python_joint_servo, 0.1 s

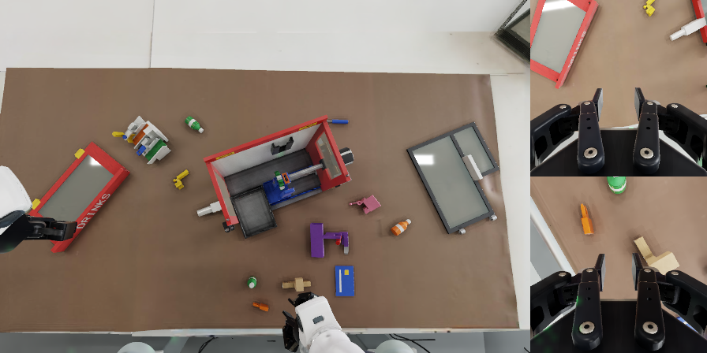R joints 48 -29 7 -161 11 148 -14, 224 -60 104, 9 25 -96, 89 -46 -4, 31. L joints -23 -22 14 -114 4 92 1, 438 384 343, -2 -3 -100, -14 -99 3, 40. Camera 451 20 890, 14 -2 -99, 0 -100 2
right.servo_j([0.842, -0.497, 0.129, -2.817, 0.190, 2.583, -0.243])
right.gripper.move(0.031)
left.servo_j([-0.407, -0.389, 0.246, -1.981, 0.066, 1.608, 0.012])
left.gripper.move(0.040)

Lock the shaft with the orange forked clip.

right.servo_j([0.903, -0.267, 0.182, -2.738, 0.183, 2.731, -0.303])
right.gripper.move(0.030)
left.servo_j([-0.339, -0.459, 0.238, -2.048, 0.103, 1.616, -0.143])
